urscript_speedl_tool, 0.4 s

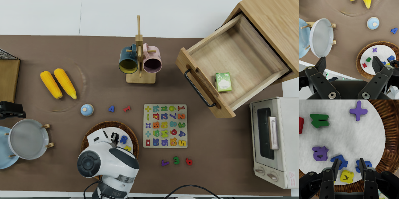R -167 801 -108, 0 100 0, 28 0 96, 44. L -433 504 10, -1 100 -10, 94 4 34, 87. Camera 859, 0 99 15, 100 0 0

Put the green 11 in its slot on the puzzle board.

speedl(in_tool([0.035, -0.025, 0.001, 0.00, 0.00, 0.00]), a=5) # right
rq_move(128) # right
speedl(in_tool([0.000, 0.000, 0.000, 0.00, 0.00, 0.00]), a=5) # left
rq_move(0) # left
